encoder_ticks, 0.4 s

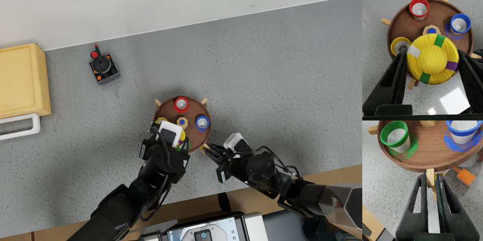R joints 48 96 -22 -50 -6 15, 266 -63 141, 63 61 -48, 56 -79 -26, 10. L joints -54 100 -72 13 19 -11, 304 25 217, 63 -39 -67, -53 -85 0, 54. Camera 199 27 902, 20 -4 -98, -20 -98 0
2593,3137,1793,1483,1980,2221,10,1438,3180,1226,2192,2259,1919,54

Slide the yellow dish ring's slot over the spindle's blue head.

2593,3137,1793,1483,1980,2221,3,1447,3253,1229,2077,2187,2012,13
